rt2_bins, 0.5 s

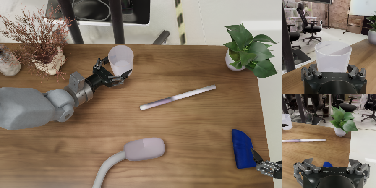R 298 -334 161, 79 23 -57, 26 -96 -3, 102. L 617 102 51, 70 -64 -32, -67 -74 0, 82. Camera 93 27 996, 39 1 -92, 2 -100 0

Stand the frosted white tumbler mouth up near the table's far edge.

0 128 128 128 128 128 128 0 128 128 123 128 128 128 153
